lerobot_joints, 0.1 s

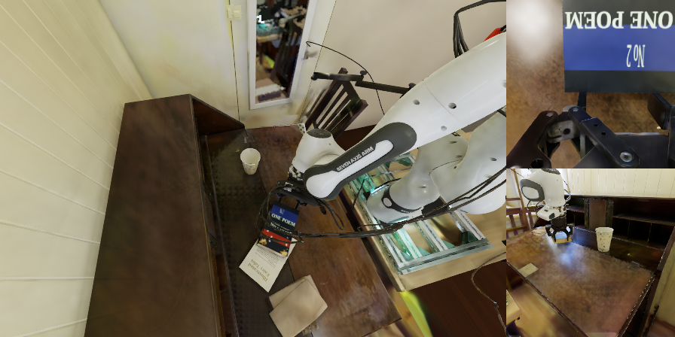R joints -17 4 2 -151 46 157 70, 427 -97 33, 18 24 -95, 81 -59 0, 67. Camera 637 126 746, -13 -51 -85, -97 23 1
{"j1.pos": -17.1, "j2.pos": 4.0, "j3.pos": 1.8, "j4.pos": -151.1, "j5.pos": 45.6, "j6.pos": 156.7, "j7.pos": 69.7, "grip.pos": 75}

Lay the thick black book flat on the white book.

{"j1.pos": -14.4, "j2.pos": 3.0, "j3.pos": 3.8, "j4.pos": -151.3, "j5.pos": 46.4, "j6.pos": 158.1, "j7.pos": 76.3, "grip.pos": 75}
